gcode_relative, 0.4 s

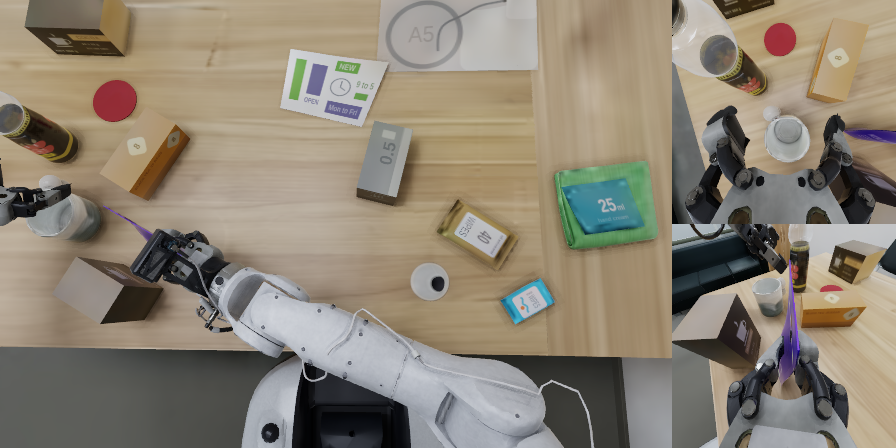R 408 314 139, 47 84 -26, 86 -50 -6, 6. L 509 527 154, 64 -14 -76, -27 -96 -5, 107. Camera 314 -8 866, 17 4 -98, 1 -100 -4

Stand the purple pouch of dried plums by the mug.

T1 G91 G1 X-0.5 Y0.3 Z-1.0 A0.0 B0.3 C-0.1 S57.1
T2 G91 G1 X0.0 Y0.0 Z0.0 A0.0 B0.0 C0.0 S107.8
